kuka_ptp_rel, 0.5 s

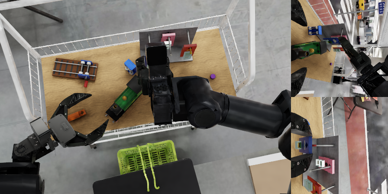R joints -42 -41 57 -122 -100 20 -87, 505 -118 186, 73 -10 -67, -13 -99 1, 40. L joints 10 25 -4 -120 12 22 -55, 398 53 171, 38 -89 -25, -92 -39 0, 94. Camera 205 -27 979, 23 -6 -97, -24 -97 0

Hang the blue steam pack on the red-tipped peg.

R: PTP_REL {A1 -3.70, A2 0.39, A3 1.85, A4 4.41, A5 -1.15, A6 -0.13, A7 2.86}
R: GRIP(0.0)
